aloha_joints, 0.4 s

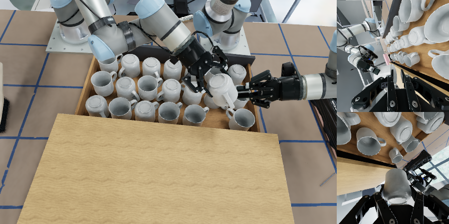R joints 123 -68 108 -185 -70 192, 486 213 268, 46 71 -53, -63 68 38, 76. L joints -58 -106 -101 -121 44 -97, 477 294 229, -12 -92 -37, 34 31 -89, 26. Camera 878 14 795, -49 7 -87, 2 100 7
[-1.005, -1.847, -1.757, -2.116, 0.776, -1.696, 0.30, 2.151, -1.195, 1.877, -3.234, -1.216, 3.357, 0.87]

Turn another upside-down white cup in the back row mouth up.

[-1.002, -1.928, -1.704, -2.320, 0.731, -1.722, 0.30, 2.134, -1.181, 1.936, -3.465, -1.187, 3.569, 0.41]
